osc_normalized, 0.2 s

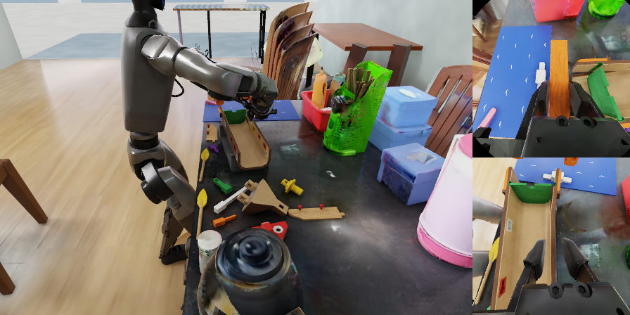R 272 -113 118, 13 66 -74, 98 -20 -1, 26. L 286 95 115, 67 -23 -71, -34 -94 -3, 28. Camera -124 -886 519, 33 78 -54, 92 -39 0

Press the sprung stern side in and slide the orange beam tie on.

[0.003, -0.001, 0.000, 0.000, 0.000, 0.000, 0.36, -0.002, -0.007, 0.003, -0.005, 0.006, 0.005, 1.00]
